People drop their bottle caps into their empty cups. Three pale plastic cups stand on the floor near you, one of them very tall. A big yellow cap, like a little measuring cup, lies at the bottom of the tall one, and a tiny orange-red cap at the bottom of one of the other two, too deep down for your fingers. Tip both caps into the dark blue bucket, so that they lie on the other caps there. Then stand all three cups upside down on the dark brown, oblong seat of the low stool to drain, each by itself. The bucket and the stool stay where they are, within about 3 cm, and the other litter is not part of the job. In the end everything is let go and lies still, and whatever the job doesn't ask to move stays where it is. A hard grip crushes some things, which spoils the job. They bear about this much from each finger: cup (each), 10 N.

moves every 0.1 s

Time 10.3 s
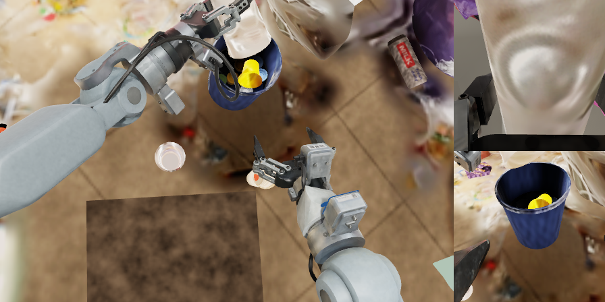C577 R550654283484557580598501519102e591600137 L531642344569504572450575544075e428593228

L505495496505502503500
L506495495505502503500e498494506
L505495496505501503500
L506496496505502504500
L505496496504502503500
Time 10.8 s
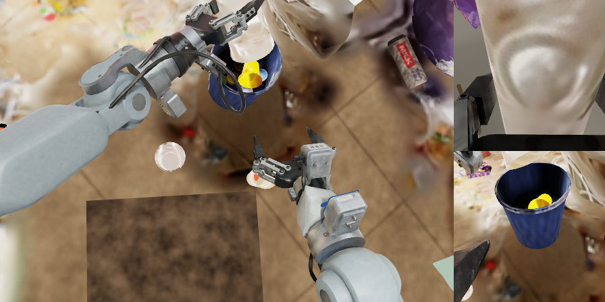C577 R550654283484557580598501519102e591600137 L534640341571503570447568551075e428592229

L501497500
hold
hold
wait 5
L498496490502502501500
L495493481503504503500
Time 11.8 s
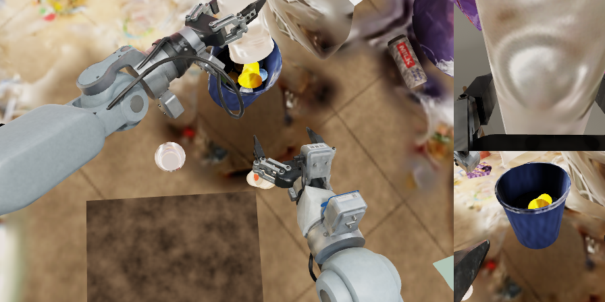C577 R550654283484557580598501519102e591600137 L533639339573503568447565554075e425591229

L491492472504505504500
L492490467505506504500
L493493464505507504500
L493495463505508504500
L492498463506507504500
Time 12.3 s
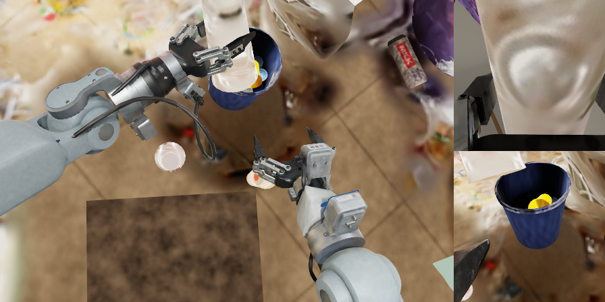C577 R550654283484557580598501519102e591600137 L528636322580503560448555566075e411587225

L492499464506507504500
L493501462505507504500
L492502462506507503500
L492503462506507503500e483500484
L492505463505507503500e483501482
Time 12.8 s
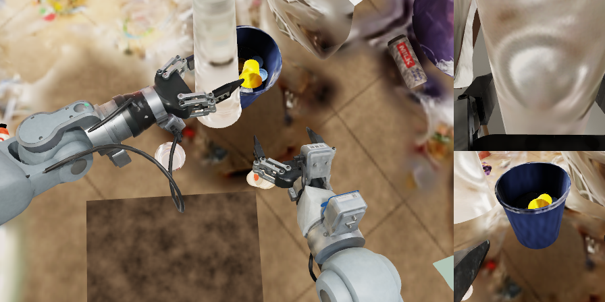C577 R550654283484557580598501519102e591600137 L525637304587503550454542578075e401584219

L492503465505506502500
L493502465505506502500
L494504462505506502500
L494504462505506502500
L495505462505506502500e488503480
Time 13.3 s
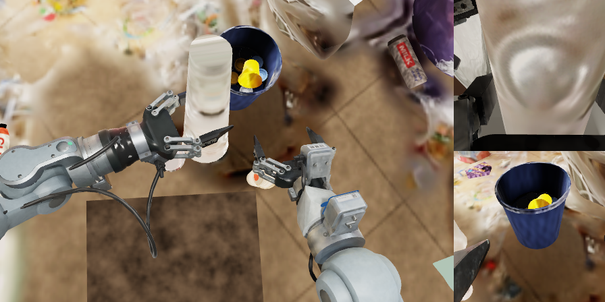C577 R550654283484557580598501519102e591600137 L522639285592503540461531587075e394582212

L494504463505506502500e489505478
L494504465504505501500
L494503466505506501500
L495505464505506501500
L494507463505506501500e492504479
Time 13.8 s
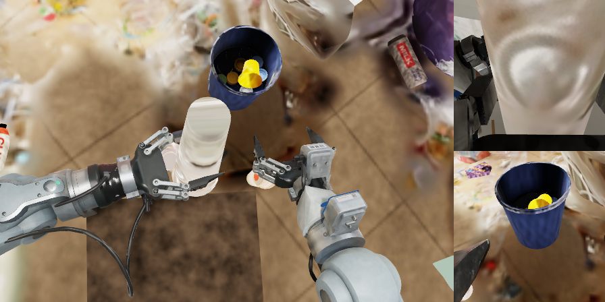C577 R550654283484557580598501519102e591600137 L520642267596503529471520593075e389582205

L494508463505506501500e493507476
L494507466505505501500
L494507467505505501500
L494508466505506501500
L494512466505507501500e498508479
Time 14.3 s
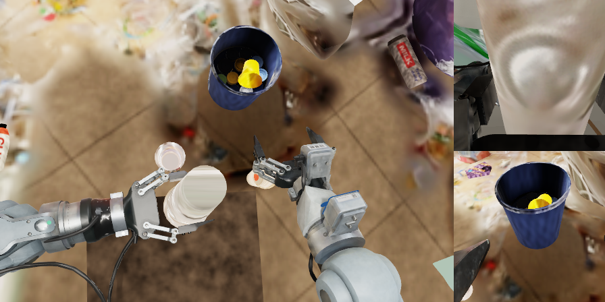C577 R550654283484557580598501519102e591600137 L518646249598503518482509598075e387584197

L495513467506506500500e500511477
L496509483503502500500
L497510487502503501500
L497510487504504500500
L497512486504503500500e505511484
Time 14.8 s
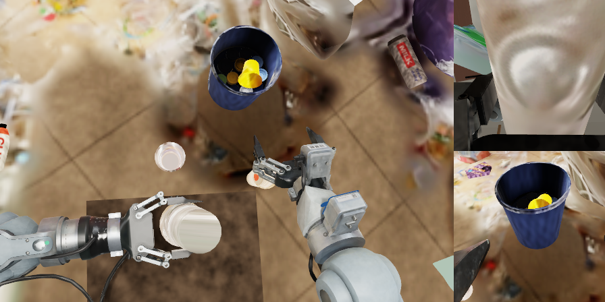C577 R550654283484557580598501519102e591600137 L517651238599502510490501600075e388587191

L498511488502502501500e505512480
L499510496
L499509501
L499509501
L499509501e508510488
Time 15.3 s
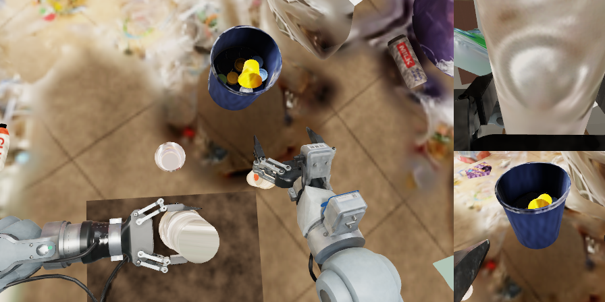C577 R550654283484557580598501519102e591600137 L517655236600503508492500600075e391591187

L500506500e507511485
L497504501
L494504501
L493505501
L495504501e503505491
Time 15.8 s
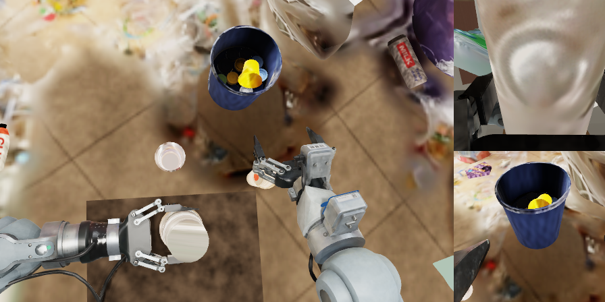C577 R550654283484557580598501519102e591600137 L515657236600502508492500600075e392593183

L498503501e503505491
L499502501
L499502500
L499502500
L499502500
L499502500
hold
L499501500500500500526
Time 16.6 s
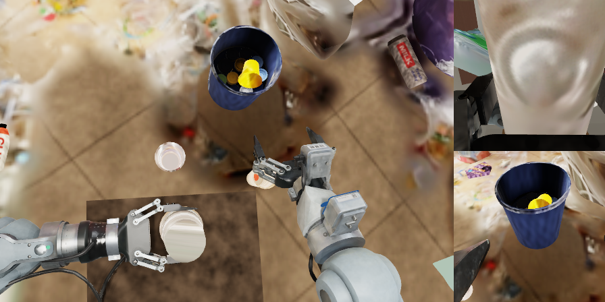C577 R550654283484557580598501519102e591600137 L515658236600502509491500600078e393594181

L499501500500500500526
L500499500500500500519
L501498500500501499506e502503495
L501498500e502503495
hold
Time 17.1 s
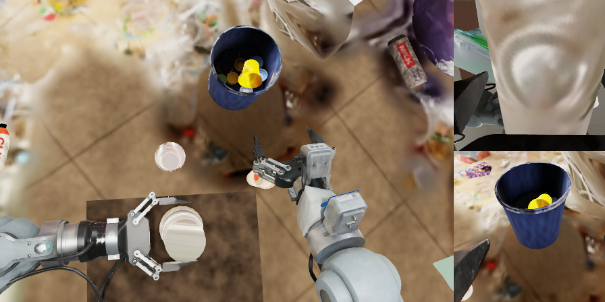C577 R550654283484557580598501519102e591600137 L515658236600502508492500600100e393595180

hold
L490496500500500500495
L481493500500500500495
L473492498500500501495
L470491497500501502495e486488483
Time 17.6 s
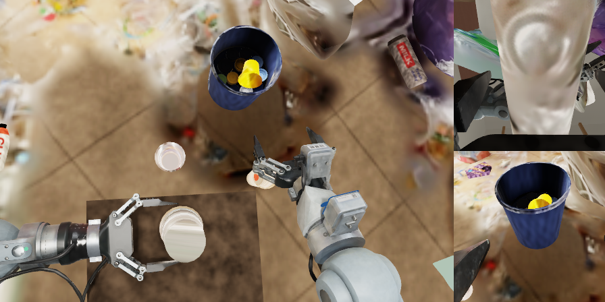C577 R550654283484557580598501519102e591600137 L506656235600504508492501600095e389590179

L468493500499501504500e487488482
L468495506499500504500
L471500514499501505500
L475505520499501506500
L479508528500500506500e503503502
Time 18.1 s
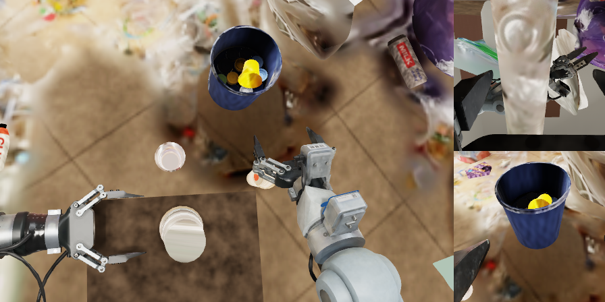C577 R550654283484557580598501519102e591600137 L491656240599513507493502600093e384585177

L482511529500500506500e507509502
L486513530500499505500
L487515530501500506500
L489516531501500506500
L491516531500500505500
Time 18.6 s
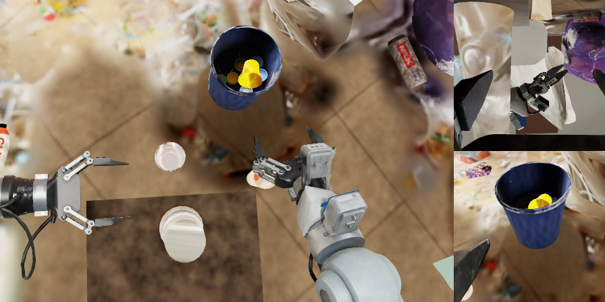C577 R550654283484557580598501519102e591600137 L484663255597523507492501600093e388589182

L493518529499500505500e517514515
L494520529500500506500e518513516
L495520530500499505500
L496522529500499505500
L501527522500500505500
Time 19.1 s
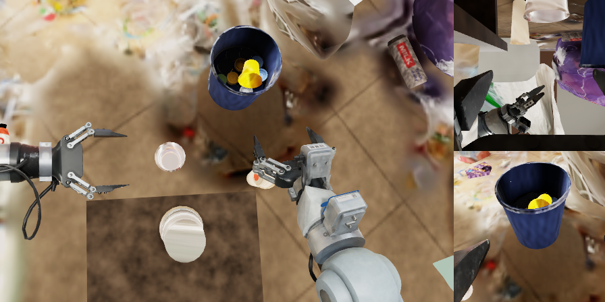C577 R550654283484557580598501519102e591600137 L482674269594532508492501600093e396594192

L504529518500500504500
L503518509
L504517503499499502500
L507520501e508502510
L511519500499500501500e510502511
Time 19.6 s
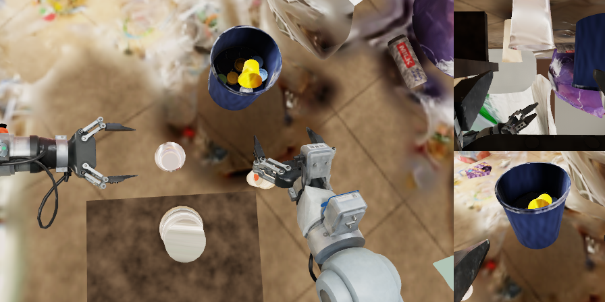C577 R550654283484557580598501519102e591600137 L485684273593536509491500600093e403597199

L504512499
L504508498
L506509497500500501500
L507509496
L506507495
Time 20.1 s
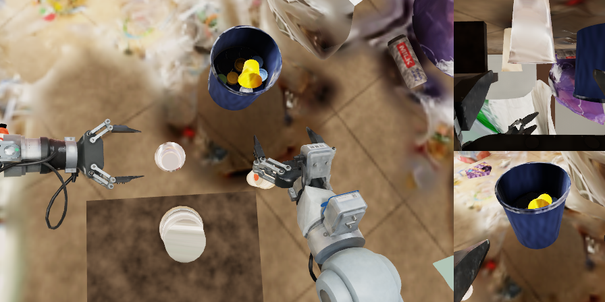C577 R550654283484557580598501519102e591600137 L487688273592537509490500600093e405598201

L505508495e501499503
L505507496500499500500e500498504
L504507497
L504505496
L503503497
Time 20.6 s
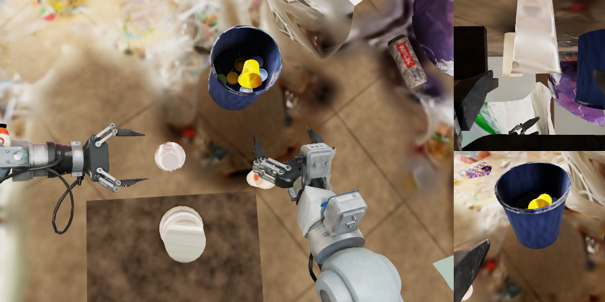C577 R550654283484557580598501519102e591600137 L489691272592538510489500599093e406598202

L502501498
L501501498
L501501498
L501501498
L502501498
L501500498
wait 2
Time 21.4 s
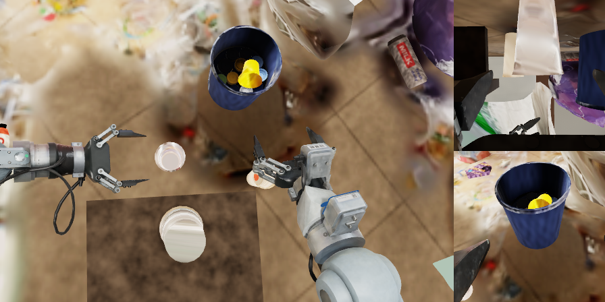C577 R550654283484557580598501519102e591600137 L490692272592537510489500599093e407599202

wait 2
L511509500500501500495
L523517500500501501495
L518512500499501500495
L513511502500500500495
L512514504500499501495
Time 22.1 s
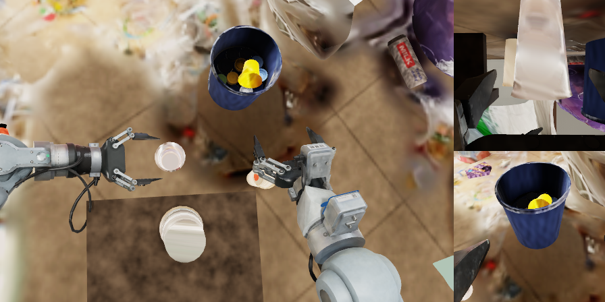C577 R550654283484557580598501519102e591600137 L497697272592538508491500600086e414602205

L518512501500500500495e517502513
L509507501500500500495e509498511
L505508501500500501495
L507508502500500501495
L509506502500500500495
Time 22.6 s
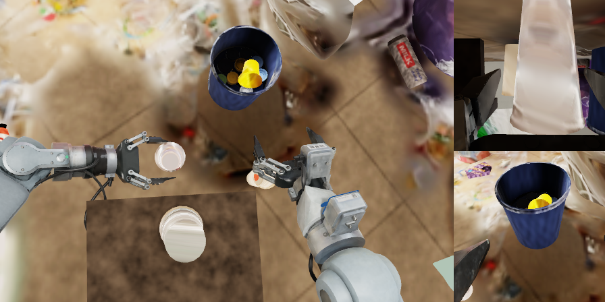C577 R550654283484557580598501519102e591600137 L503701272592538508491501600078e421603209

L506505503500500500495
L505505502500500501495
L506504502500499500495
L506504502501500500495
L505504502500500500495
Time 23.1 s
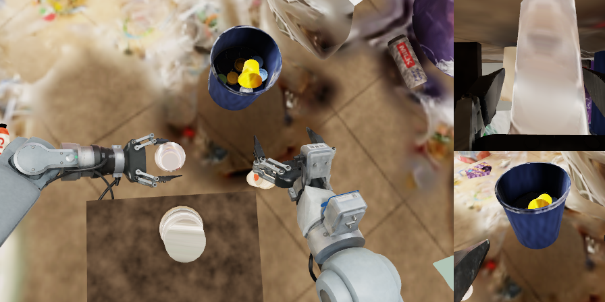C577 R550654283484557580598501519102e591600137 L506704272592538508491500600071e425604211

L502502502500500500495
hold
hold
hold
hold
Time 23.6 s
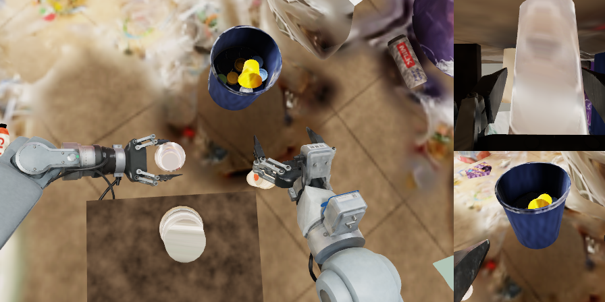C577 R550654283484557580598501519102e591600137 L507704272592538508491500600067e426604212

hold
hold
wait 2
L500500500500500500495
L501501500500500500495
L501501500500500500495
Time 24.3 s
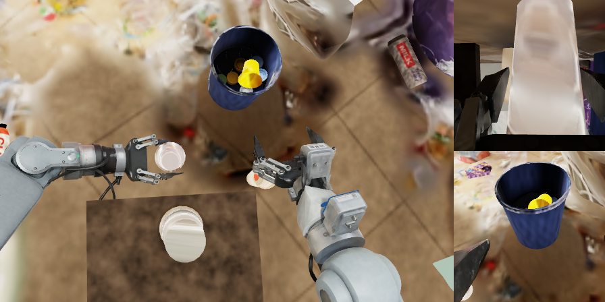C577 R550654283484557580598501519102e591600137 L507704273592538508491500600063e427604212

L500500500500500500495
L499500500500500501495
L499500500500500500495
L501500499500500500495
hold
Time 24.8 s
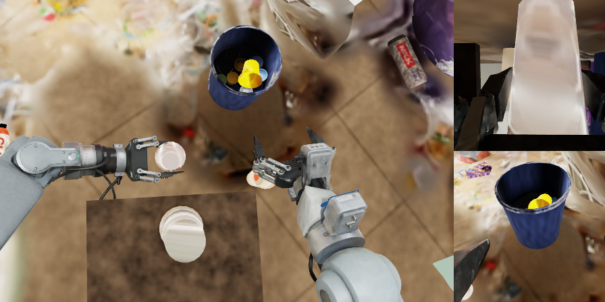C577 R550654283484557580598501519102e591600137 L507704273592538508491500600057e426604211

hold
hold
hold
L499488500499499500500
L499474501499498500500
L500458501496496499500
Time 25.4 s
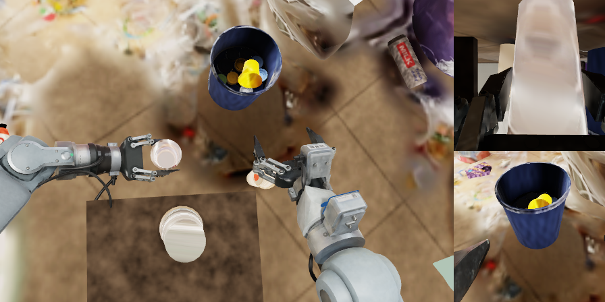C577 R550654283484557580598501519102e591600137 L504699273591540510487503599057e417602208

L504448501491494497500
L506463500495497497500
L507483499e490494501
L504497498e498497503
hold
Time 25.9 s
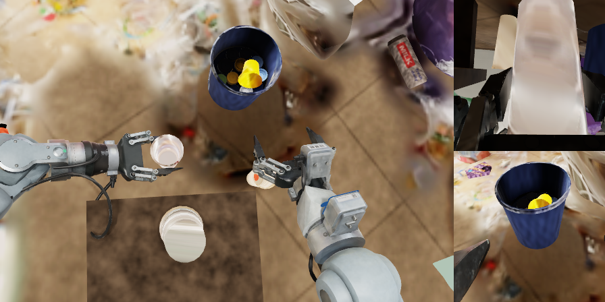C577 R550654283484557580598501519102e591600137 L506688273592538512484510598057e406598204

L500499502
L500499502
hold
hold
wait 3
L498488501493495500500
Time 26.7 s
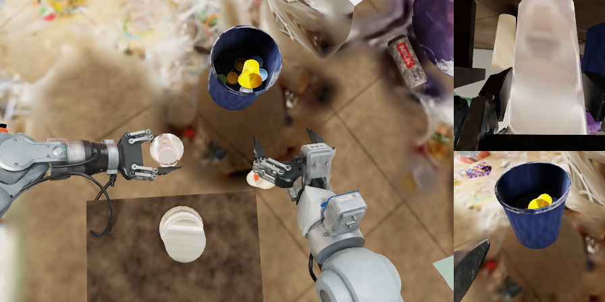C577 R550654283484557580598501519102e591600137 L505687274591539512482512598057e406597204

L496476502485491499500
L497470501484491498500
L500471500484491498500
L500475499484491498500
L499478497484491497500
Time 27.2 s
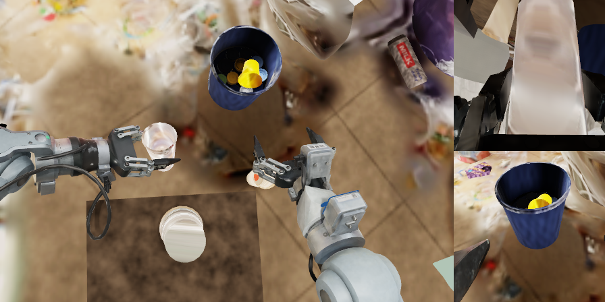C577 R550654283484557580598501519102e591600137 L503675275590540517466541585057e397593199

L498482496484491497500
L497485495484491497500
L498487495484490497500
L497488494484490497500
L498489493484491497500
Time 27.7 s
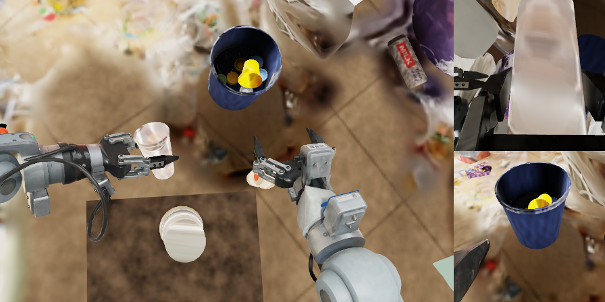C577 R550654283484557580598501519102e591600137 L501669273589540522456566561057e392591192

L497490494484491497500
L497491493484490496500
L497492492484490496500
L497492491483491496500
L497491493484491496500
